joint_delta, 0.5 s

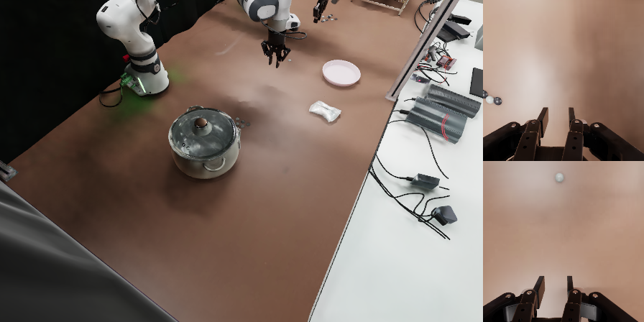R joints 7 23 30 -124 -20 145 -39, 452 -175 90, 3 1 -100, 100 -3 3, 34. L joints -12 16 -14 -132 8 146 -29, 472 309 77, -2 2 -100, -6 -100 -2, 32. Camera 857 -1143 855, -28 47 -84, 85 52 0

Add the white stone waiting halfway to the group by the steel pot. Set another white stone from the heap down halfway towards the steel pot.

R667696472797458364601499 L627414552347446586724499
